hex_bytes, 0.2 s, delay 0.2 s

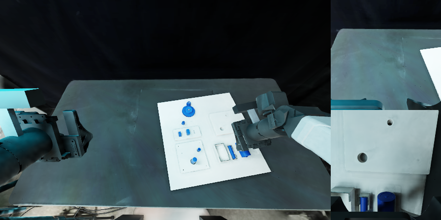R 296 512 129, -4 98 17, 98 0 21, 48. L -243 319 109, -1 67 75, 100 1 1, 74. Camera 552, -2 86 51, 100 2 0

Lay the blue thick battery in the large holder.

7F98008048027F88005B4800800800800800800000
